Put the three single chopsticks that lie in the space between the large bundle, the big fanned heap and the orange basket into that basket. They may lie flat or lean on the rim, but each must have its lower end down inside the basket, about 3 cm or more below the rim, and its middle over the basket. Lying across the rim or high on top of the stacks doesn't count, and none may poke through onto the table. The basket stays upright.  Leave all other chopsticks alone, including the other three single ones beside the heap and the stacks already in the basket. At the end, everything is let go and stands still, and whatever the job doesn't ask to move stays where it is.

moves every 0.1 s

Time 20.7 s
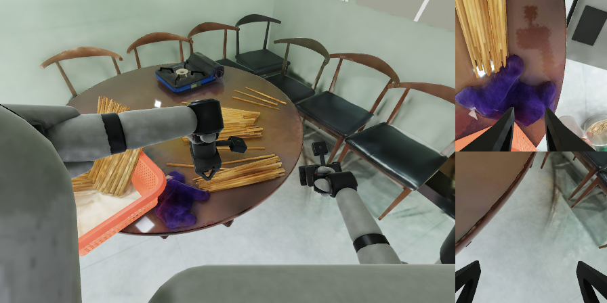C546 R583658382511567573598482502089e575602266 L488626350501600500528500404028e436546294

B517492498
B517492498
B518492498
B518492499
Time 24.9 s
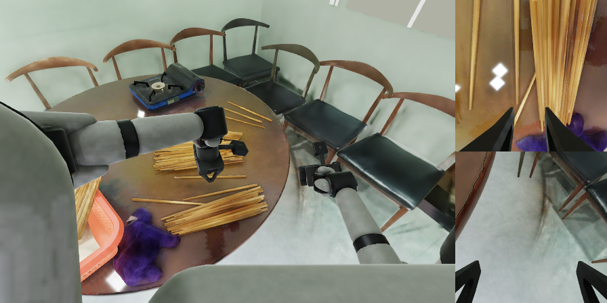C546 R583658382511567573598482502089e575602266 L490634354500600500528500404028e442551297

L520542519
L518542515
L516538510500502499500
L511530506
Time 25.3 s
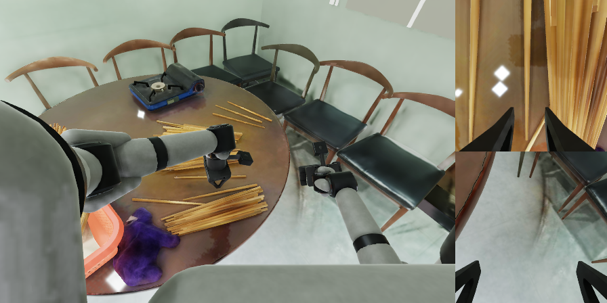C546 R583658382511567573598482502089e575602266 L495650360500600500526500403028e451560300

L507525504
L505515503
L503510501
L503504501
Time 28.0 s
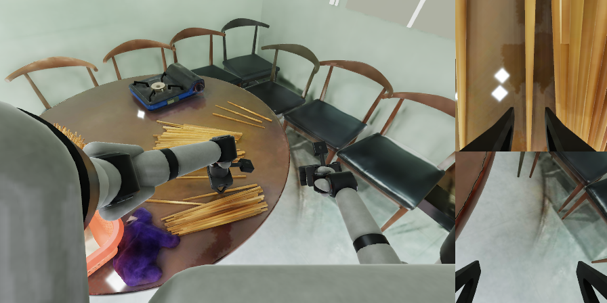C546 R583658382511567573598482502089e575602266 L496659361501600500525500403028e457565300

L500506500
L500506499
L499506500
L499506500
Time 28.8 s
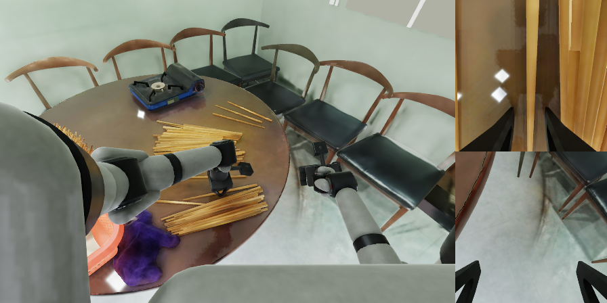C546 R583658382511567573598482502089e575602266 L496663362501600500525500403028e459567300

L500504499
L500500500
hold
L500500499
hold
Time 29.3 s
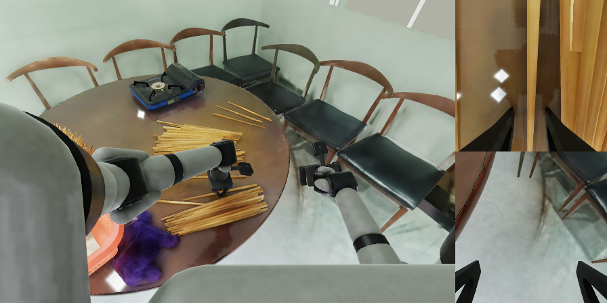C546 R583658382511567573598482502089e575602266 L496663362501600500526500403028e459568300

L500500499500500500472
L499500499500500500472
L499500500501500500485
hold
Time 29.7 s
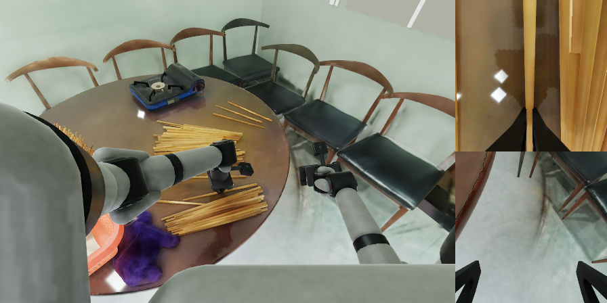C546 R583658382511567573598482502089e575602266 L497663362501600500526500403005e459568300

hold
hold
hold
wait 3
L499494499
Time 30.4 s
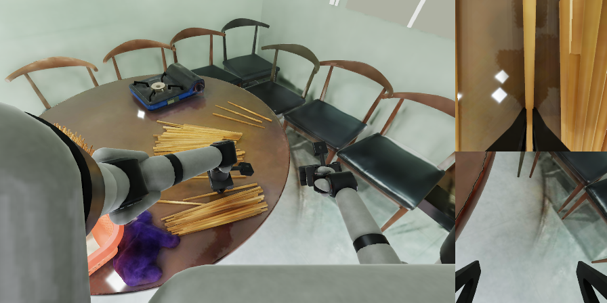C546 R583658382511567573598482502089e575602266 L497663362501600501525500403005e458567300

L498489498
L495476498
L491465499
L488450498
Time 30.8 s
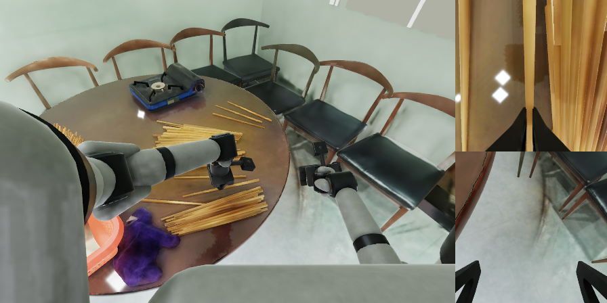C546 R583658382511567573598482502089e575602266 L497654360502600501525500403005e453563299

L485441497500498501496
L476439491500497500496
L468440487500496500496
L455452478500495500496
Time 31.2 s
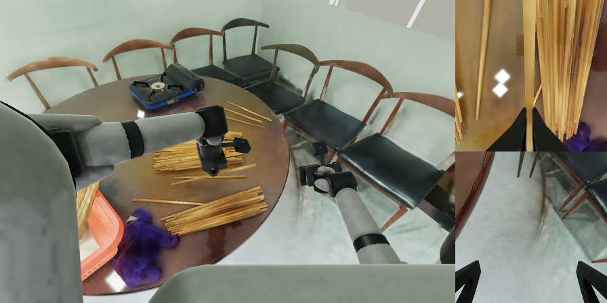C546 R583658382511567573598482502089e575602266 L491631356505600501527500404005e439550295

L448460475500494500496
L440475469500493500496
L437484468500493500496
L437493466500495499496
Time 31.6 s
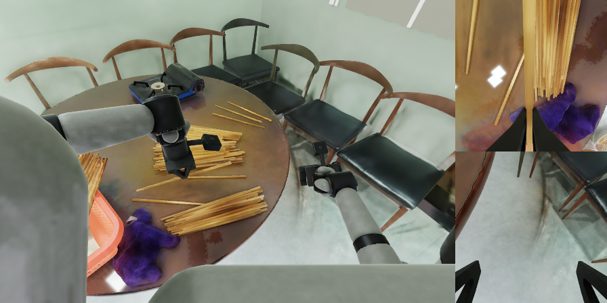C546 R583658382511567573598482502089e575602266 L470621344507600502533500406005e423539281

L438499464500496499496
L437500465500497500496
L436500466
L436501467
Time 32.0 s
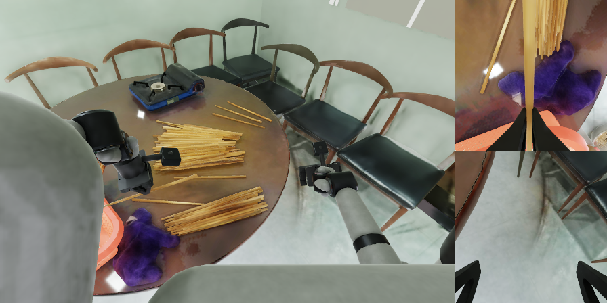C546 R583658382511567573598482502089e575602266 L447621331508600504535501406005e413527263

L437502467
L437504467
L435504469
L432505470499497502496
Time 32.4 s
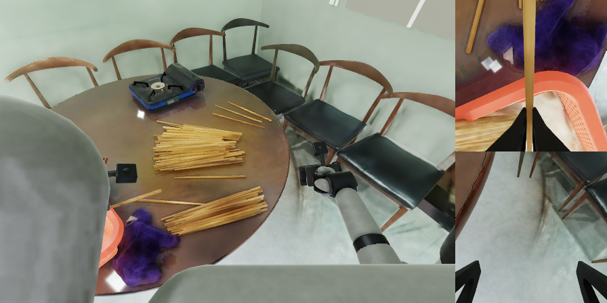C546 R583658382511567573598482502089e575602266 L425623320509600503535500406005e413516251

L434506470
L439505472
L442505472
L450504476
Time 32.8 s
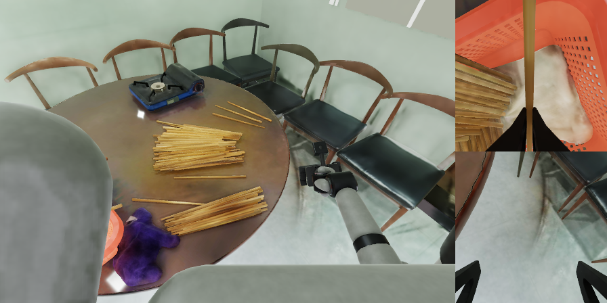C546 R583658382511567573598482502089e575602266 L403625310508600503536500407005e413512247

L455504478
L466502483
L471502486
L481500491
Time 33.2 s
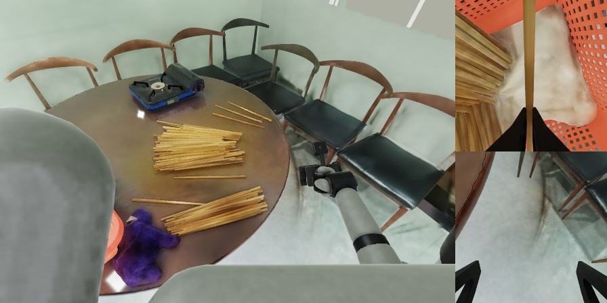C546 R583658382511567573598482502089e575602266 L391627304508600503537500407005e413512247

L486500494
L493499497
L495498499
L497498500
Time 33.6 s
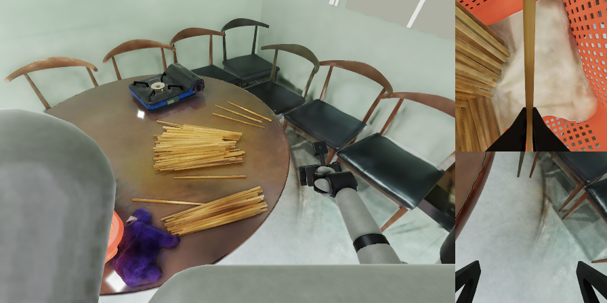C546 R583658382511567573598482502089e575602266 L389628303508600503537499407005e413513247

L497498500
L497498500
L497498500
L497498500
L498498500
L499498500
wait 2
L499504500
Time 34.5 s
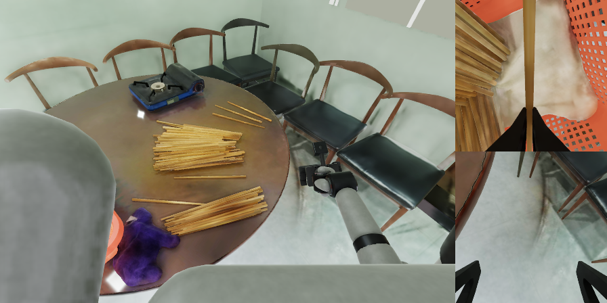C546 R583658382511567573598482502089e575602266 L388628303507600503537500407005e413513248

L499509500
L500522500
L504535500
L504541499
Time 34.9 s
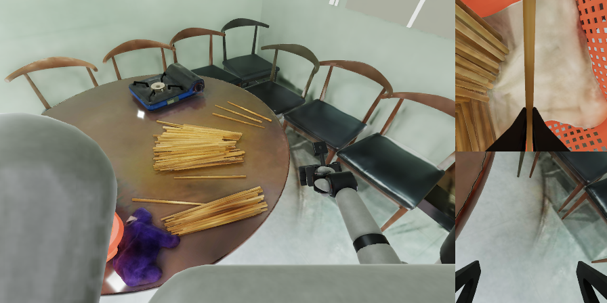C546 R583658382511567573598482502089e575602266 L387636303506600503537500407005e412519250

L504539500
L503533502
L503529501
L503523501
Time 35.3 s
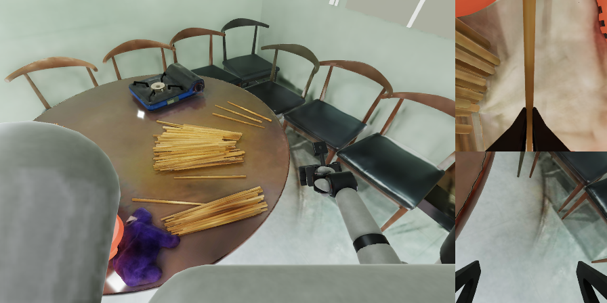C546 R583658382511567573598482502089e575602266 L387649303507600502537500407005e410528255

L503519501
L502512502
L502508502
L501503501
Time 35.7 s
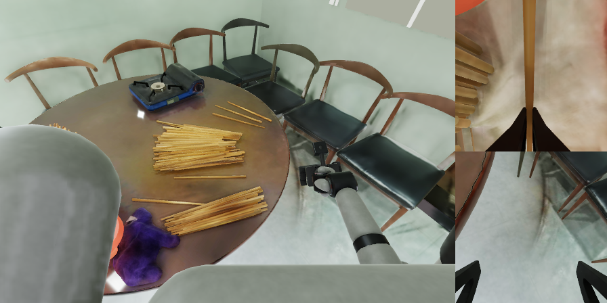C546 R583658382511567573598482502089e575602266 L388653303507600502537499407005e410532256

hold
hold
hold
L501500501500500500524
L501500501500500500524
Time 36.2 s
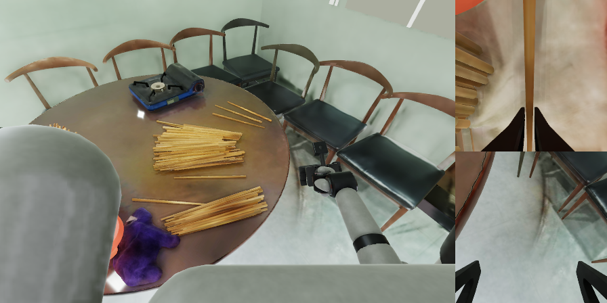C546 R583658382511567573598482502089e575602266 L388654303507600502537500407017e410532256

L500500501500500500519
hold
hold
hold
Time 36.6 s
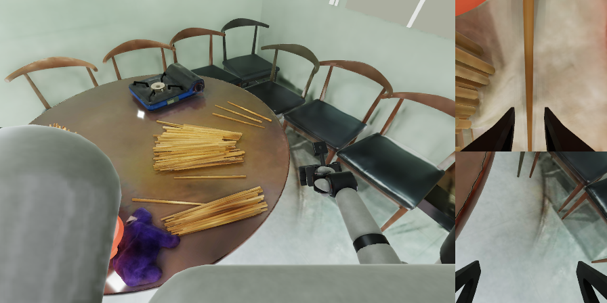C546 R583658382511567573598482502089e575602266 L388654303507600503537500407027e410532256

hold
L500494500
L500489500
L501476500
L499464499
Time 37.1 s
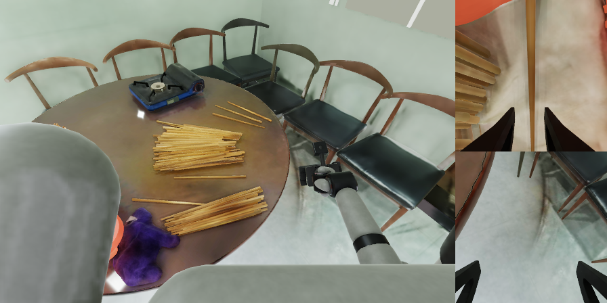C546 R583658382511567573598482502089e575602266 L389649304508600503536500407027e411528254

L498451498
L497443499
L506448505
L513457511
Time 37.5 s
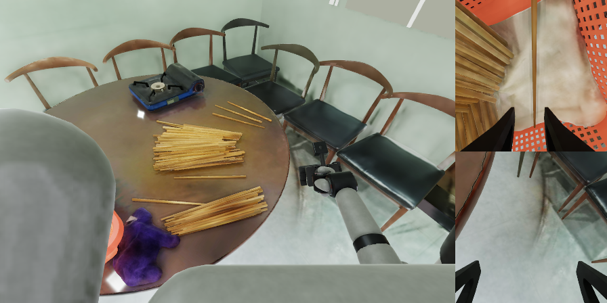C546 R583658382511567573598482502089e575602266 L390629306506600503536501407027e413515249

L531476519
L544489526500501499500
L554498533500505499500
L557501537499507500500
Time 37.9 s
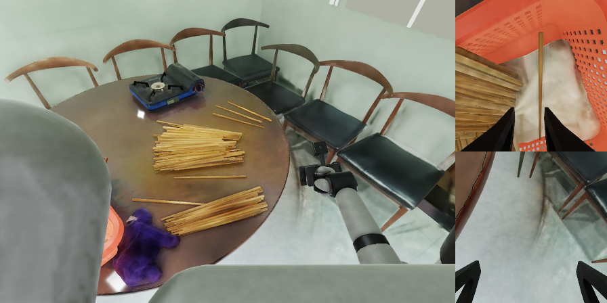C546 R583658382511567573598482502089e575602266 L406626316506600502534500406027e413515250

L557500539499510501500
L558499540500512500500
L557500538500512500500
L557501538500513501500
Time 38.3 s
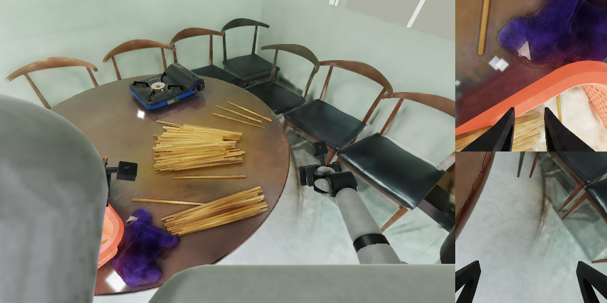C546 R583658382511567573598482502089e575602266 L426627331504600501519500402027e412524259

L558500538500513501500
L560500539499513501500e507537532
L553509535499511501500e510541532
L549521528499510500500
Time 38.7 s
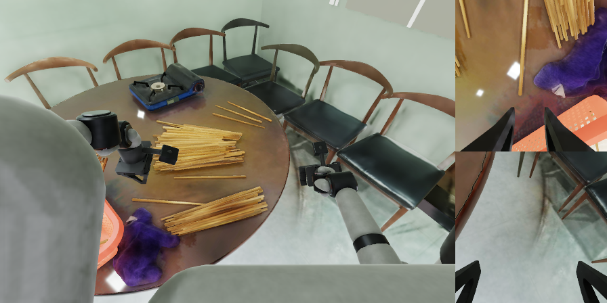C546 R583658382511567573598482502089e575602266 L447627348502600503501503400027e416538271

L536541512497508500500
L523547509498506501500
L514548502498504500500
L507545497
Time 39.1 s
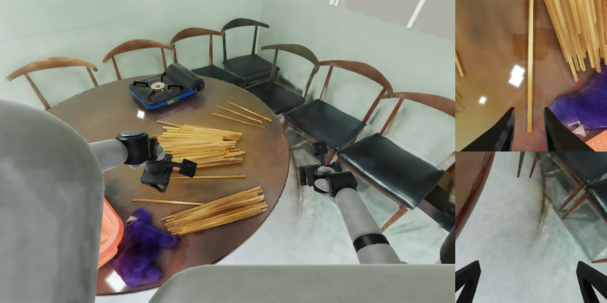C546 R583658382511567573598482502089e575602266 L454645351501600500494500400027e421552279

L505535497
L503528498
L503517500
L502509501
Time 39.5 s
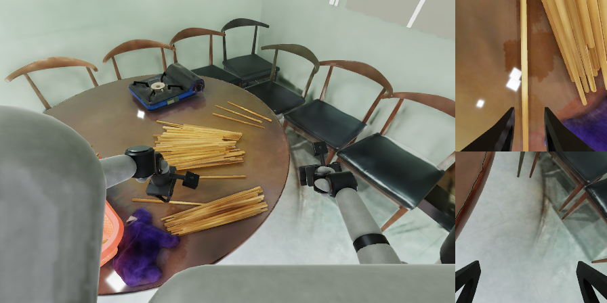C546 R583658382511567573598482502089e575602266 L455655350501600499494499400027e424558280

L501503501
hold
hold
hold
L501502501
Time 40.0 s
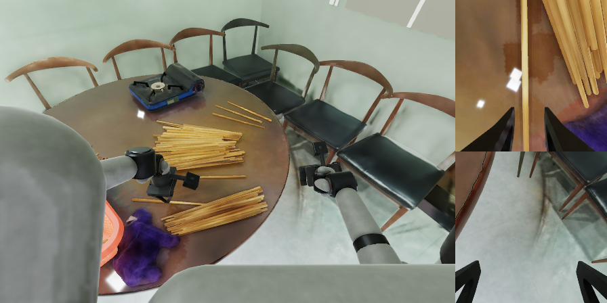C546 R583658382511567573598482502089e575602266 L455656350501600499494499400027e425559280

L500505502
L500505501
L501506501
L501506502
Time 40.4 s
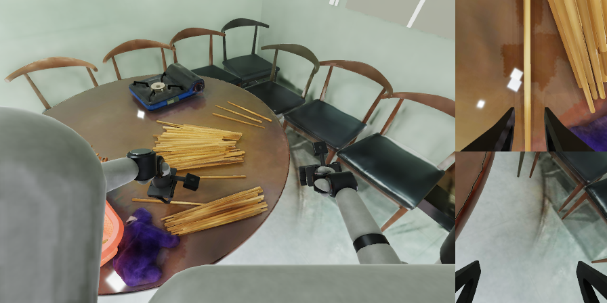C546 R583658382511567573598482502089e575602266 L455658351501600499494500400027e426560280

L501505501
L501505500
L500506500
L500505500
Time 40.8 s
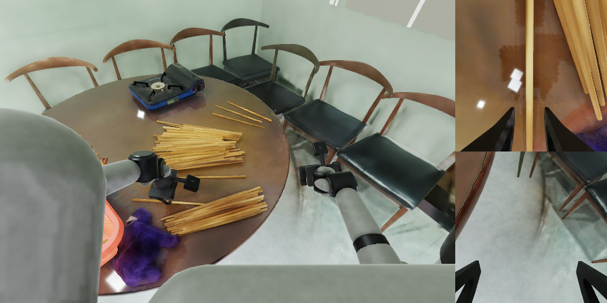C546 R583658382511567573598482502089e575602266 L455661351501600499494500400027e427562281

L501505499
L501505500
L500504500
L500503500
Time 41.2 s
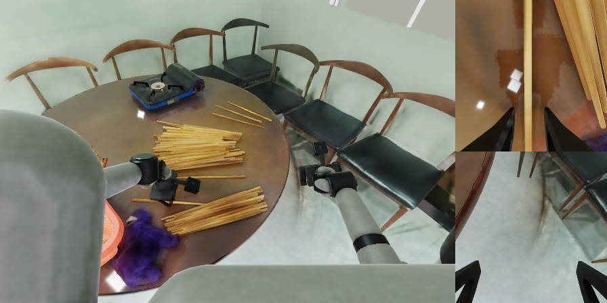C546 R583658382511567573598482502089e575602266 L455663351501600499494499400027e427563281

L500503500
L501503501
L501503500
L500500500
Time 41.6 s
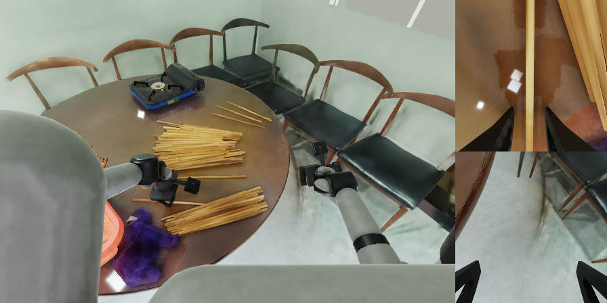C546 R583658382511567573598482502089e575602266 L455663352501600499494500400028e428564281

hold
L500499499
hold
L500498498
L500497498
L500497498
L500497499
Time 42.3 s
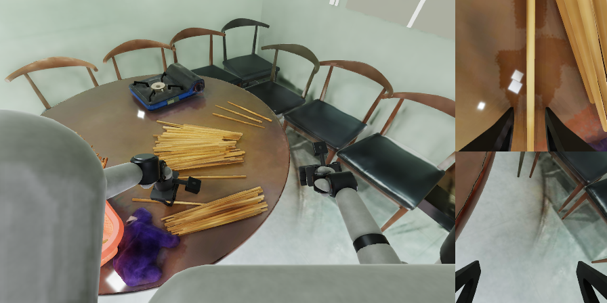C546 R583658382511567573598482502089e575602266 L455663352502600500493500400028e428564281

L498498499500500500472
L499499499500500500472
L499499499500499500486
L499499498
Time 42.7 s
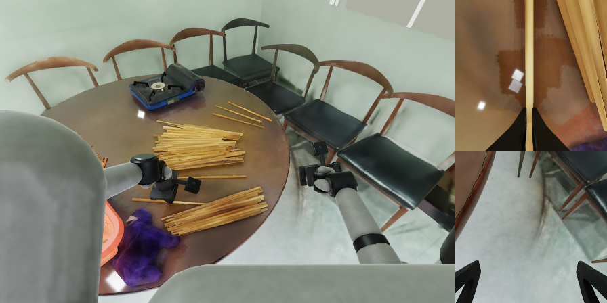C546 R583658382511567573598482502089e575602266 L455663352501600500493500400005e428564281

L499499498
L499499498
L499499498
L499499498
L499499499
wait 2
L496499503
L492498507
L484494514
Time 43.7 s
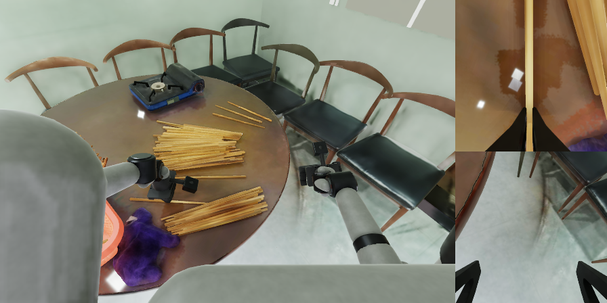C546 R583658382511567573598482502089e575602266 L452663353501600500494500400005e427563281

L479490520
L486473518
L494459513
L507445503500497499496
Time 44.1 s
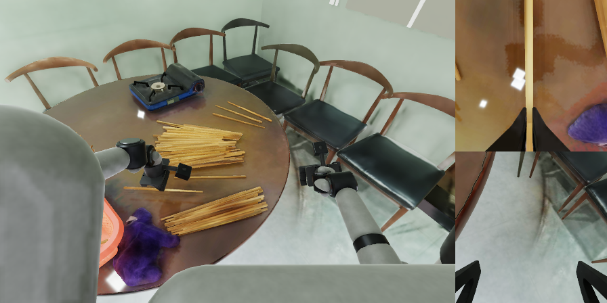C546 R583658382511567573598482502089e575602266 L449652359503600500495501400005e426558282

L508438494500492500496
L518443481500487499496
L523449475500483499496
L515461469500484498496
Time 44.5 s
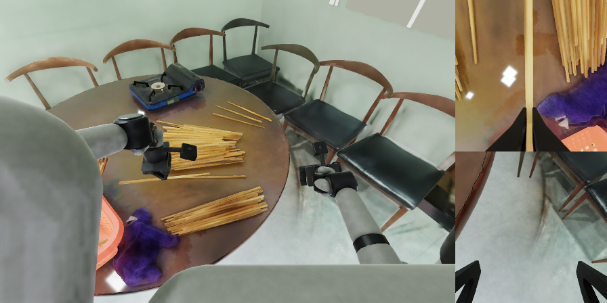C546 R583658382511567573598482502089e575602266 L457631351505600501514500401005e419546277

L504469467500485498496
L477479463500484499496
L461485460500485499496
L443495459500489501496
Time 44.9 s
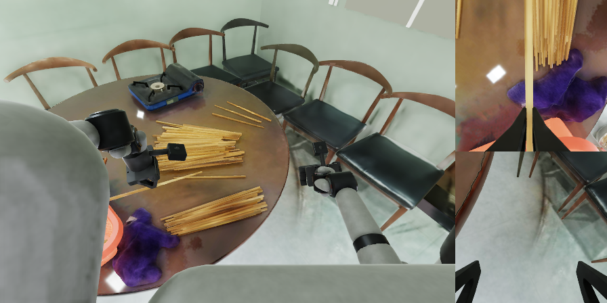C546 R583658382511567573598482502089e575602266 L450623337508600503533500406005e413535266

L437501460499494501496
L438503463
L437502464
L437503463
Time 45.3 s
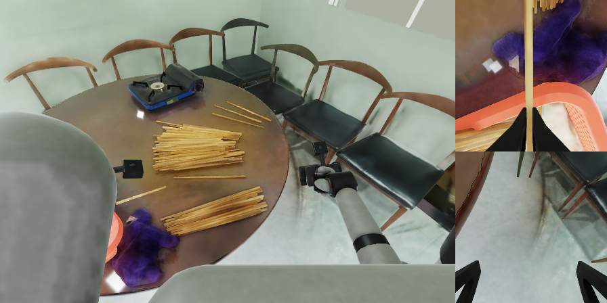C546 R583658382511567573598482502089e575602266 L427624323509600503535500406005e411520253

L435504461
L439503464
L442502466
L451502470
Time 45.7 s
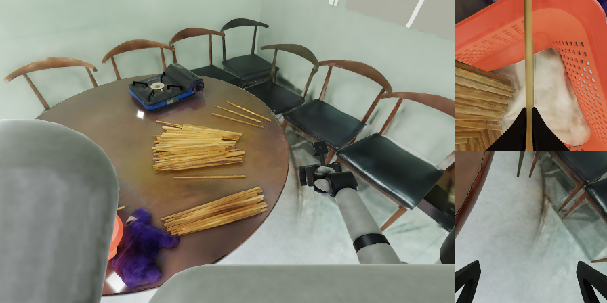C546 R583658382511567573598482502089e575602266 L405625310508600503536500407005e413511248

L457502473
L468502479
L473502482
L483501489
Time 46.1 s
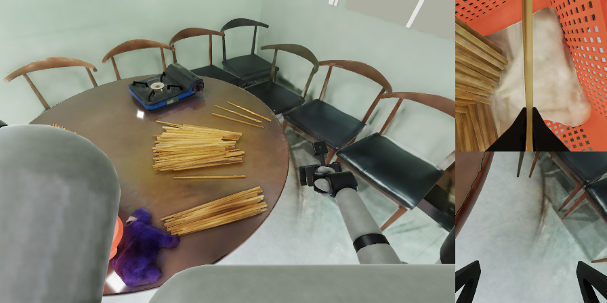C546 R583658382511567573598482502089e575602266 L392626302508600503537500407005e414510247

L489500492
L496500495
L497500497
L498500498
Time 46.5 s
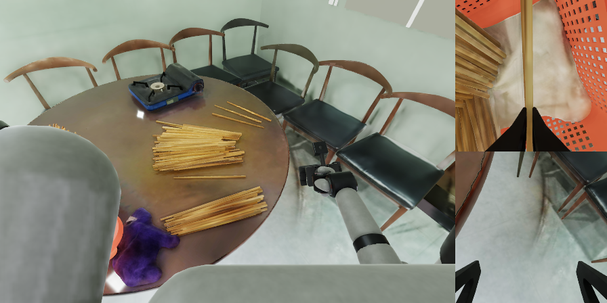C546 R583658382511567573598482502089e575602266 L391626301508600503537500407005e414510247

L499500498
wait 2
L499505499
L499510499
L499523499
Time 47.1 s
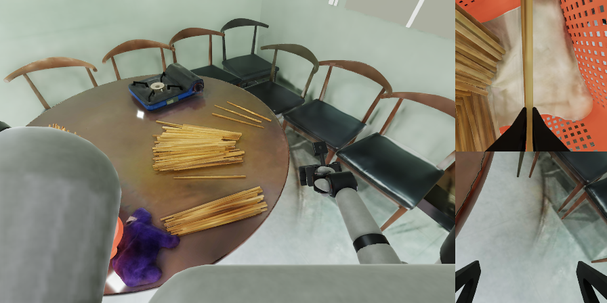C546 R583658382511567573598482502089e575602266 L389629301507600503538500407005e413512248

L503534500
L504540500
L503539500
L500533502
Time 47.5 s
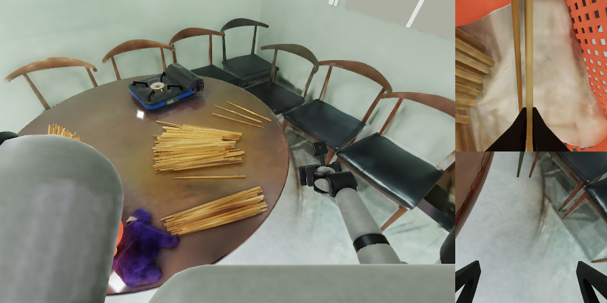C546 R583658382511567573598482502089e575602266 L390643300508600503537499407005e411522252

L500529502
L500523502
L500518502
L499511502
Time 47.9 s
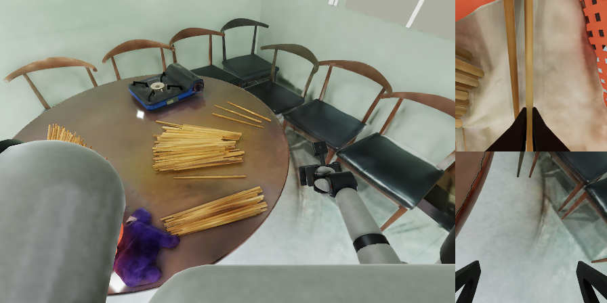C546 R583658382511567573598482502089e575602266 L391652300508600502537499407005e410529254

L499507502
L498503502
L498500502
L498499502
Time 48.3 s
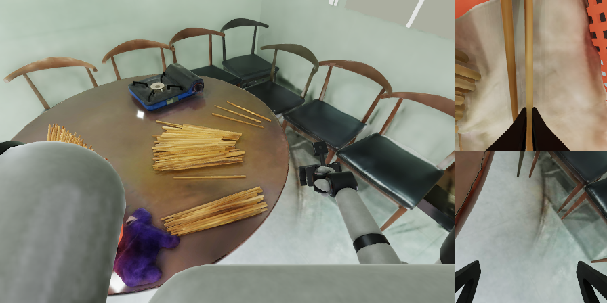C546 R583658382511567573598482502089e575602266 L391653300508600502537499407005e410531254

L498499502
L498499503
L498499502
L498499503
L498499502
L498499502
L498499502
L498499502
L498499502
L499499502
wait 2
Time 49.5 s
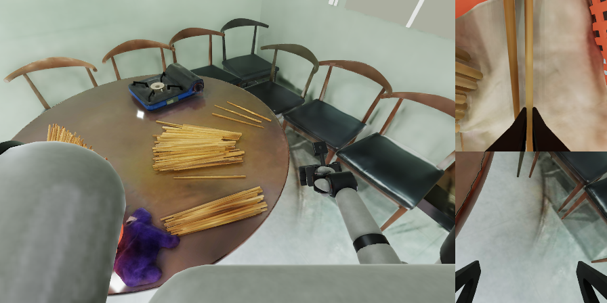C546 R583658382511567573598482502089e575602266 L390653300508600502537499407005e410531254

L500499501500500500524
L500499501500500500524
L500499501500500500519
hold
